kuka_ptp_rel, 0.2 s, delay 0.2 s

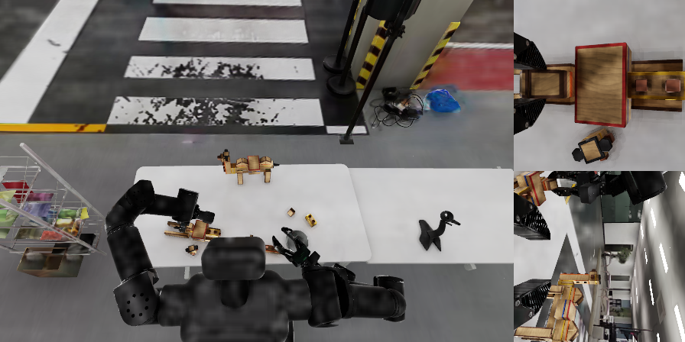R joints -3 -66 69 -95 -27 -56 -18, 314 -171 247, 77 64 -1, 64 -77 1, 47. L joints -102 28 -144 -98 41 45 -28, 426 284 105, 4 24 -97, -98 19 1, 31. Camera -94 -38 1429, 53 -4 -85, -4 -100 2

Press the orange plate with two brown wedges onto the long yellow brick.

R: GRIP(48.0)
L: PTP_REL {A1 0.28, A2 -0.07, A3 -0.01, A4 0.26, A5 -0.01, A6 -0.11, A7 0.12}
L: GRIP(16.1)
